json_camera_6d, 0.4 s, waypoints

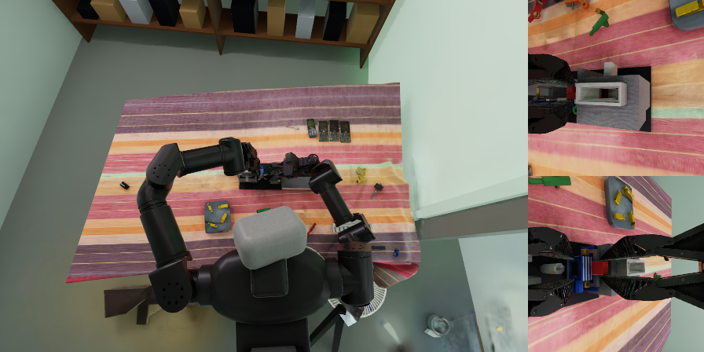R 9 -13 1254, -83 15 53, 2 -95 30, 29. L -24 -28 1205, 27 29 92, 2 -96 29, 20. Camera 1286, -2 -30 -96
{"right": {"position": [0.009, -0.013, 1.254], "rotation": [-0.552, -0.267, -0.790, 0.024, -0.952, 0.305], "gripper": 0.029}, "left": {"position": [-0.024, -0.028, 1.205], "rotation": [-0.963, 0.058, 0.263, 0.023, -0.955, 0.295], "gripper": 0.020}}

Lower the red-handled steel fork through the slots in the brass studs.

{"right": {"position": [0.003, -0.013, 1.251], "rotation": [-0.546, -0.260, -0.796, 0.017, -0.954, 0.300], "gripper": 0.028}, "left": {"position": [-0.023, -0.027, 1.209], "rotation": [-0.963, 0.058, 0.264, 0.023, -0.955, 0.295], "gripper": 0.000}}
